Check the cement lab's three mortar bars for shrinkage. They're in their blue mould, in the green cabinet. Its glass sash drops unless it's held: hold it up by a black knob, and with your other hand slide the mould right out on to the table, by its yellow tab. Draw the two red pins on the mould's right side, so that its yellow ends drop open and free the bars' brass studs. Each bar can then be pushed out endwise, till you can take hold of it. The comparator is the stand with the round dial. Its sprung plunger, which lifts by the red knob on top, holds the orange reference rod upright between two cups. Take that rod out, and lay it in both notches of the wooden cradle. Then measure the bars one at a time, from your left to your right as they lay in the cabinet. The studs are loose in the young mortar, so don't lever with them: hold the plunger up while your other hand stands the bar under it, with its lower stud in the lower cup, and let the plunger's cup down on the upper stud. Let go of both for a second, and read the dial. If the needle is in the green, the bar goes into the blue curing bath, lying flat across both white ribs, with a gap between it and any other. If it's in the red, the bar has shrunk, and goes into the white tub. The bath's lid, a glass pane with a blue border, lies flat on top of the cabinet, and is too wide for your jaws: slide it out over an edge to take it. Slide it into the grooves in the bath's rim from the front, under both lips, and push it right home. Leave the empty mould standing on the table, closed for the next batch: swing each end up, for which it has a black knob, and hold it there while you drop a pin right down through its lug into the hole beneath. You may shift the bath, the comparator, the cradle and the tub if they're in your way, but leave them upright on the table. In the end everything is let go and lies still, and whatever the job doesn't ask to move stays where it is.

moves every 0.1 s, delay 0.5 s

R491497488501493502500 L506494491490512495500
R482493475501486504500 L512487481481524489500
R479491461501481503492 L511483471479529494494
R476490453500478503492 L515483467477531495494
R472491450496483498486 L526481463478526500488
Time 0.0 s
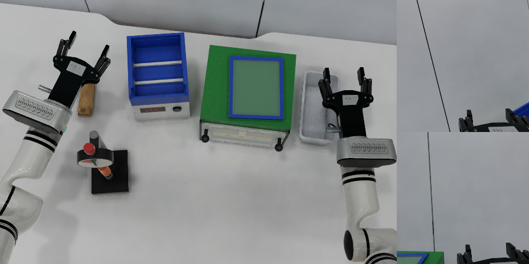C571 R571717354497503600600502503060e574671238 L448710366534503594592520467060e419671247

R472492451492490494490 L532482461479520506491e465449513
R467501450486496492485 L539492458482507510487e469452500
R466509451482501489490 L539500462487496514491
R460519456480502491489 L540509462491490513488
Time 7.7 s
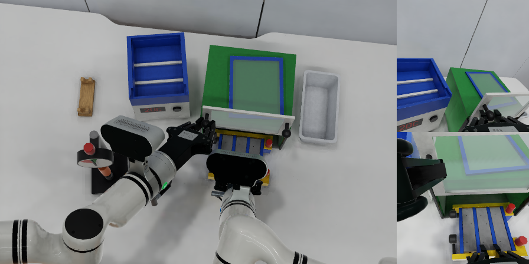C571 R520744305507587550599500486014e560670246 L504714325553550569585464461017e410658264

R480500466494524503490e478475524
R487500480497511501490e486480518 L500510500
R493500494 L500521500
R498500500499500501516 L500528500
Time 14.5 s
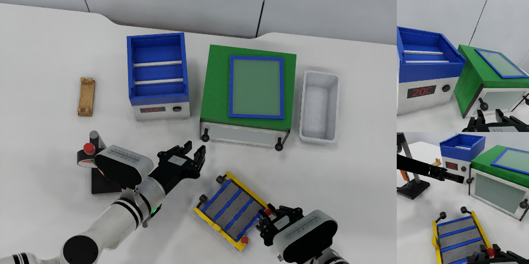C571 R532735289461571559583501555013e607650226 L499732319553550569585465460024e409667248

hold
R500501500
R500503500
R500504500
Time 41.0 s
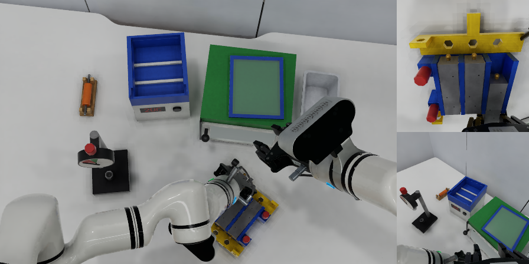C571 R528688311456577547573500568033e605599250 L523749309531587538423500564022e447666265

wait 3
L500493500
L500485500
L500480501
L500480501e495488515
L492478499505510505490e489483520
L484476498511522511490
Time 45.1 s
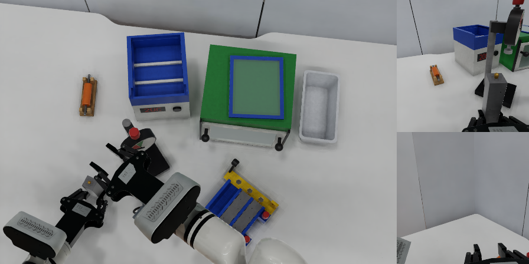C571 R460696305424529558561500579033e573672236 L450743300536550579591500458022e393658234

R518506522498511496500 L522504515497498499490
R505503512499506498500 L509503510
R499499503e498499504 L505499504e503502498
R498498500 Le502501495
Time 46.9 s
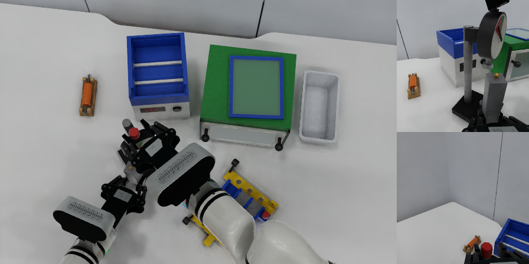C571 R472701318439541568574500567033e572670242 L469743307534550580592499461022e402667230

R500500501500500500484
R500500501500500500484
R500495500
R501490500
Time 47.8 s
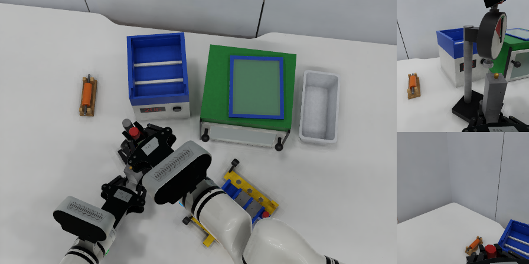C571 R471699318438541567574500568018e572669245 L469743307534550580592499461022e402667230

hold
L503500509
R500498500 L506500518
L507499520
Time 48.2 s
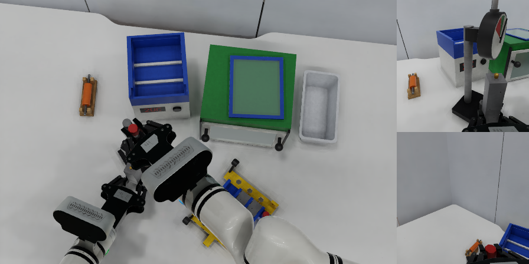C571 R471696318438541567573500568018e572668246 L469743307534550580592499461022e402667230

L507500516e508505503
Re503495507 L506500513e507505501
Re503494508 L505501511
L502501506
L501500503
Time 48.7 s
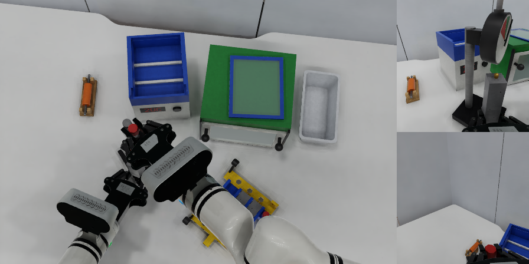C571 R471696318438541567573500568018e572667247 L471743312534550580592499461022e404668232

L500504500
L500507500
R500503501 L500505500
R499507500 L501502500
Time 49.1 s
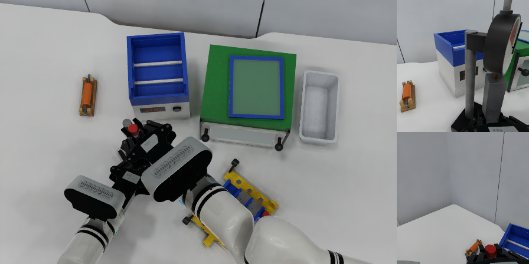C571 R471696318438541567573500568018e573666248 L473743316534549580592499461022e406669233

R500510500
R500510499e501499501
R500507499500500500514e501497503 L500500500500500500514
R500504500500499500514 L500500500500500500513
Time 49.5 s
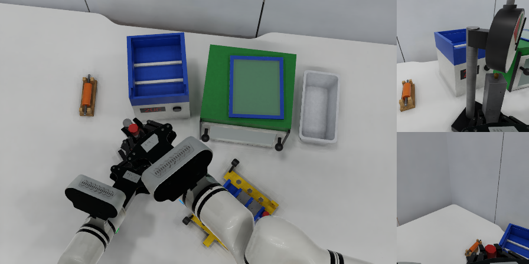C571 R471696318438541567573500568018e573666248 L473744316534550580592499461022e407669234

R500502500499500500511 L500500500500500500511
R500503499
R499503498
R499502497
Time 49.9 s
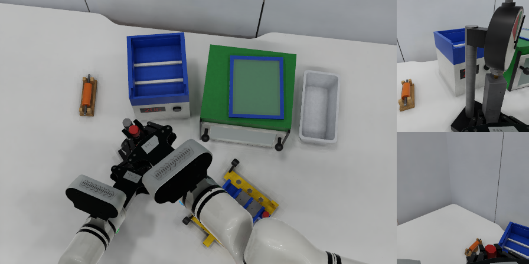C571 R471698318438540567573500568019e573667248 L473744316534550580592499461022e407669234

R499502498
R500502499
hold
hold
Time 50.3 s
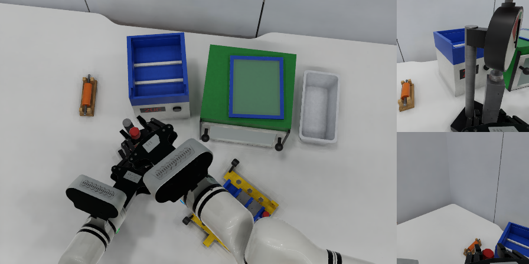C571 R472698319438540568574500568030e573666248 L473744316534550580592499461033e407669234

hold
hold
hold
hold
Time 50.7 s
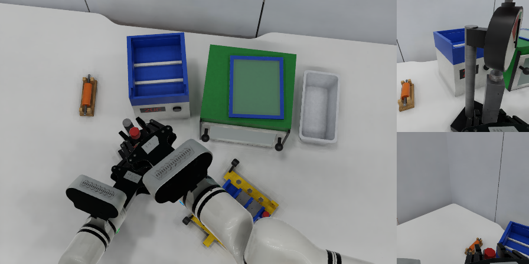C571 R471699318438541567573500568030e573666248 L473744316534550580592499461033e407669234

hold
hold
hold
hold
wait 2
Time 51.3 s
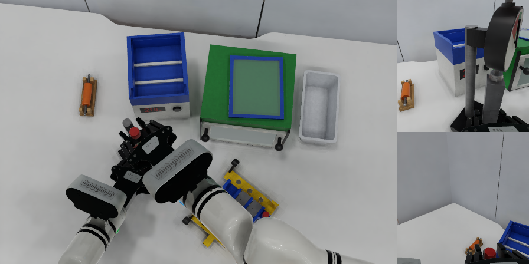C571 R471699318438541567573500568030e573666248 L473744316534550580592499461033e407669234

hold
hold
R507495492 L496497489
R515490485 L492493478
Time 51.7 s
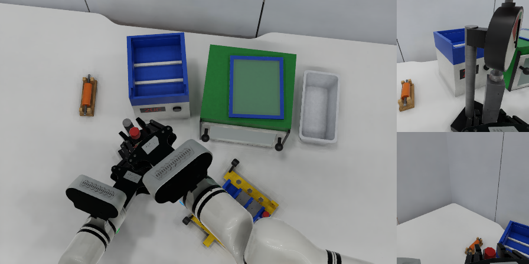C571 R471699318438541567573500568030e573666248 L473744316534550580592499461033e407669234

R519488483 L489492473
R520490484 L488492474
R517505487498495499500 L486483480501504500500
R515520491496490498500 L484475485501507500500e472475485
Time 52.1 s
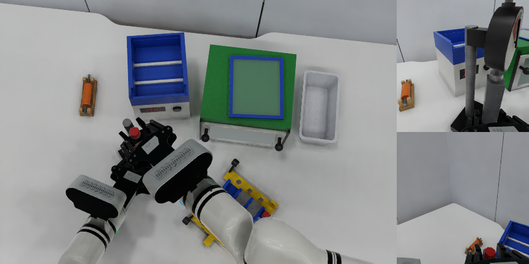C571 R472698317438541567573501568030e575666247 L473744315534549580592499461033e406669232

R517538496495487496505 L483461491502511501500e464463491
R515548498495485496505 L485450492503513500500
R513552505494491487505 L490443498504514499500
R509550509493496479500 L496442501503514500500
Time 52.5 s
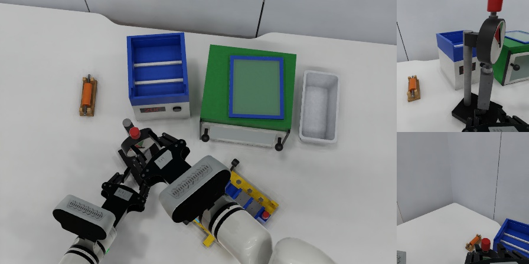C571 R478696309435542564571502570030e582663246 L468739305537549579591498459033e398663227

R496533510494496482500 L502443510504515500500
R491523512495495486500 L506447516504514500500
R491509508498497493500e477487517 L508461520504513501500
R493498504e495502501 L511473519503511500500
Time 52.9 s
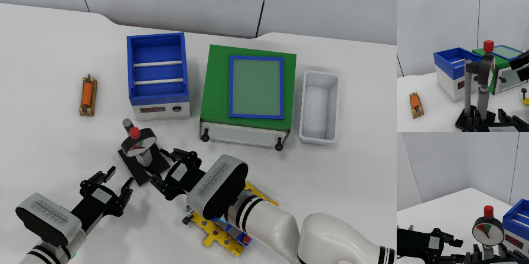C571 R484716307431554548559505580035e587653253 L463720303550545574583498445033e386647227

R497500498 L506488512503507502500
R499500498 L502497504502503502500
R499499499 L500502499
hold
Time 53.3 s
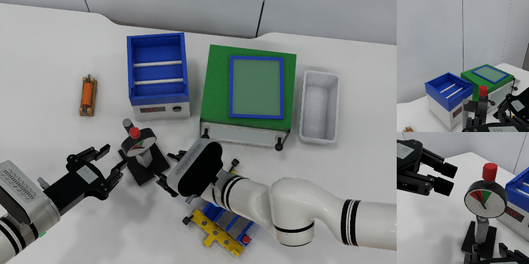C571 R483727311442571539555499583036e577643267 L466699308564541565572497431033e378630236

hold
hold
hold
hold
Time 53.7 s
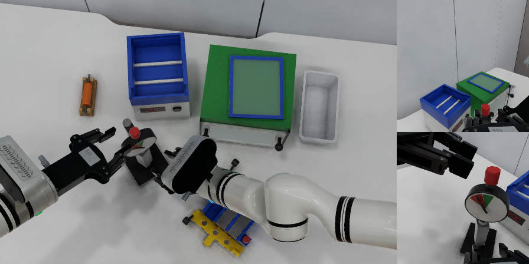C571 R483727310442571539556500583036e575644267 L467696311567540562568500427033e378626242

hold
R493502504 L507505506
R487504508 L514510513
R483504509 L518510516
R483505508 L519509516
R483505509e482506501 L512504510
R483505508e482507500 L505500503
R489503504
R495501500
